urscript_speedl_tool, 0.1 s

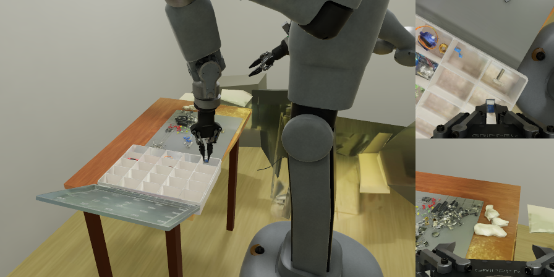R 176 458 1372, -80 59 10, 11 -1 99, 102. L -5 567 866, 0 100 0, 98 0 21, 12. Camera 648, 0 50 87, 100 0 0

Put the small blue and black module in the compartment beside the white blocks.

speedl(in_tool([0.000, 0.000, 0.000, 0.00, 0.00, 0.00]), a=5) # right
rq_move(0) # right
speedl(in_tool([-0.045, -0.025, 0.099, 0.02, -0.02, 0.37]), a=5) # left
rq_move(242) # left
